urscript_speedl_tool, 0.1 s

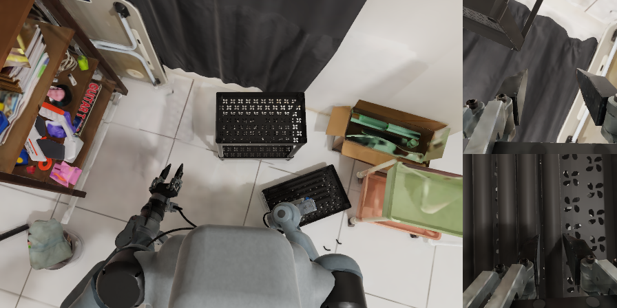R 284 1389 78, 35 93 14, 37 0 -93, 24. L -183 1065 195, 26 45 85, -91 42 6, 46. Camera 1445, 0 98 22, 100 0 0

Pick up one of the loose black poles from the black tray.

speedl(in_tool([0.012, -0.007, 0.016, 0.02, 0.02, -0.03]), a=5) # right
rq_move(203) # right
speedl(in_tool([0.000, 0.000, 0.000, 0.00, 0.00, 0.00]), a=5) # left
rq_move(141) # left
